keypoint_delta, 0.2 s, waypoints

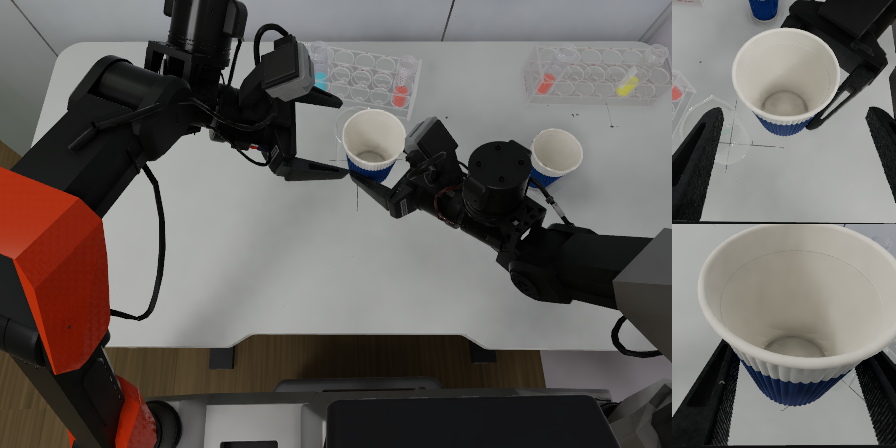R 49 524 290, -75 25 61, 63 -1 78, 63. L -2 461 285, 90 44 7, 8 -1 -100, 87. Camera 698, 0 93 36, 100 0 0

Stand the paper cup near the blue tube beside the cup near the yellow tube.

R500500500503500504497500496 L469474498502499500498497509
